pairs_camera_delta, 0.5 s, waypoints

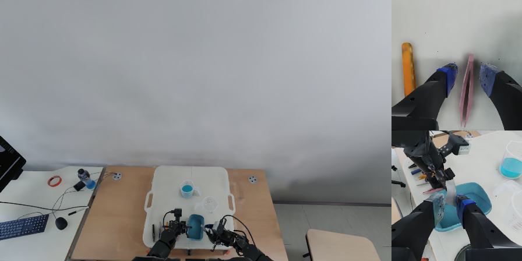R 48 507 994, -83 -11 54, 48 -62 62, 11. L -106 575 1146, -3 40 92, 100 4 2, 25. Camera 1238, 3 -70 -72

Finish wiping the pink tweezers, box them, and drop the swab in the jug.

R: position x=+0 y=+0 z=+0 rotation rx=-0.2 ry=+0.3 rz=+0.2 grip=-11 | L: position x=-1 y=+0 z=+0 rotation rx=-0.3 ry=+0.7 rz=+0.6 grip=-25
